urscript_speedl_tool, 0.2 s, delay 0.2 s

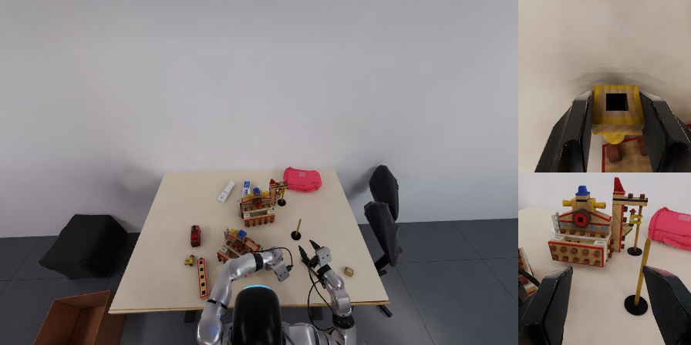R 196 797 364, -44 8 89, 90 2 44, 50. L 61 982 344, -5 100 6, -83 -1 -56, 31. Camera 1004, 0 72 70, 100 -1 0

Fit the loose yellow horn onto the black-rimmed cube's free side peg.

speedl(in_tool([0.000, 0.000, 0.000, 0.00, 0.00, 0.00]), a=5) # right
rq_move(95) # right
speedl(in_tool([-0.002, -0.004, -0.038, 0.00, 0.00, 0.00]), a=5) # left
rq_move(255) # left
